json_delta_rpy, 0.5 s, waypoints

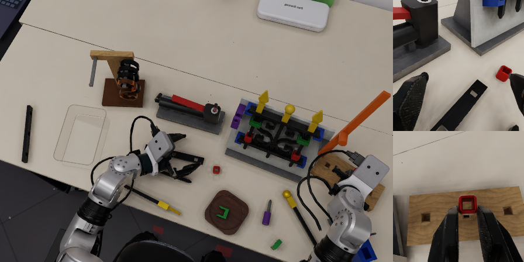R 394 -315 76, 69 -26 -68, -37 -93 -1, 18. L 334 74 49, 64 -69 -34, -69 -71 14, 82. Camera 75 -34 922, 34 12 -93, 32 -95 0

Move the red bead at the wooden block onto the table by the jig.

{"right": {"position": {"x": -50.2, "y": 59.3, "z": -28.7}, "rotation": {"roll": 0.7, "pitch": 1.3, "yaw": 4.1}, "grip": 0.05}, "left": {"position": {"x": -0.1, "y": -0.1, "z": 0.1}, "rotation": {"roll": -0.1, "pitch": 0.0, "yaw": 0.0}}}
